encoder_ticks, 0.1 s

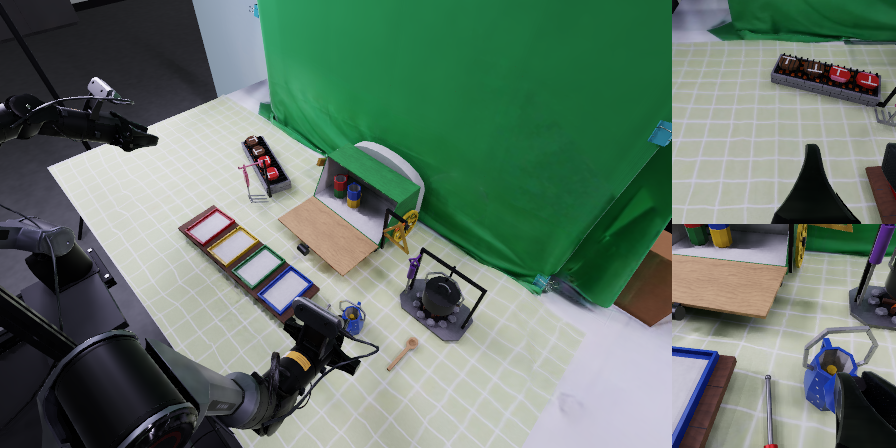R joints 7 94 -13 -9 -50 2, 334 -234 80, 87 21 -45, 24 -97 1, 9. L joints 27 52 -34 -42 32 53, 275 353 221, 81 3 -58, 3 -100 0, 45. Camera 125 -444 698, 45 48 -75, 74 -68 0
2128,3123,1895,1948,1476,2075,9,2359,2643,1656,1573,2410,2651,45

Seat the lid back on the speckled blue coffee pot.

2111,3155,1858,1906,1475,2090,0,2359,2643,1656,1573,2410,2651,44
